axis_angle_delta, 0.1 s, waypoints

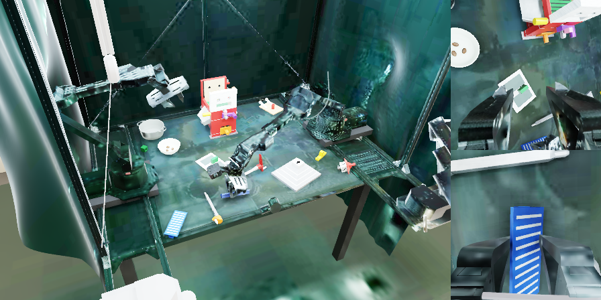R -204 125 22, 3 26 -97, 99 -13 0, 25. L 64 235 297, 39 -47 -79, -15 -88 45, 35. Camera -1021 484 936, 73 -30 -62, -38 -93 0

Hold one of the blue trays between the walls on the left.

right position: -0.2 -0.1 0.7; rotation: -0.99 0.10 -0.13 0.2; gripper: 0.0
left position: -0.8 -0.1 -0.4; rotation: -0.13 -0.99 0.06 0.6; gripper: 5.5
